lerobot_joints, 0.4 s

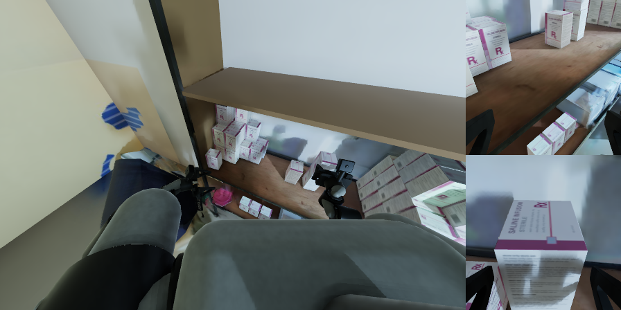R joints 47 8 25 -148 13 24 0, 423 -360 198, 92 -34 -20, -34 -94 2, 78. L joints 26 49 5 -108 30 -18 -68, 411 167 122, 30 -94 -15, -95 -30 0, 90. Torso joints 680. Base. Camera 65 62 657, 69 0 -72, 0 -100 0
{"right_j1.pos": 46.7, "right_j2.pos": 7.9, "right_j3.pos": 25.2, "right_j4.pos": -148.2, "right_j5.pos": 13.2, "right_j6.pos": 23.6, "right_j7.pos": 0.0, "right_grip.pos": 87, "left_j1.pos": 25.8, "left_j2.pos": 49.0, "left_j3.pos": 5.3, "left_j4.pos": -107.8, "left_j5.pos": 30.2, "left_j6.pos": -18.0, "left_j7.pos": -68.0, "left_grip.pos": 99, "t1.pos": 680.0, "forward.pos": 0.0, "left.pos": 0.0, "turn_left.pos": 0.0}

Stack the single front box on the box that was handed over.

{"right_j1.pos": 55.4, "right_j2.pos": 28.0, "right_j3.pos": 22.0, "right_j4.pos": -149.5, "right_j5.pos": 25.4, "right_j6.pos": 9.9, "right_j7.pos": 13.3, "right_grip.pos": 88, "left_j1.pos": 25.8, "left_j2.pos": 49.0, "left_j3.pos": 5.3, "left_j4.pos": -107.8, "left_j5.pos": 30.2, "left_j6.pos": -18.0, "left_j7.pos": -68.0, "left_grip.pos": 100, "t1.pos": 680.0, "forward.pos": 0.0, "left.pos": 0.0, "turn_left.pos": 0.0}
